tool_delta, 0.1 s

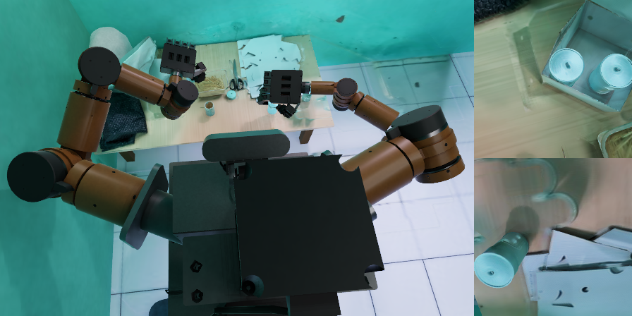R 133 1138 728, 5 98 19, 74 9 -66, 27, tips -90 -77 145, -101 -119 145, -62 -116 142, -37 -90 42, -19 -109 34. L -221 1076 858, -5 100 7, -54 -9 83, 27, tips -92 77 145, -102 121 144, -62 118 142, -37 91 41, -19 109 33. Camera 1224, -1 92 39, 100 2 0

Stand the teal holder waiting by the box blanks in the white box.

R455459498500500502499t500501501i500499500m500500500r500500500l500500500 L513538493500502483498t500500500i500501500m500500500r500500500l500500501
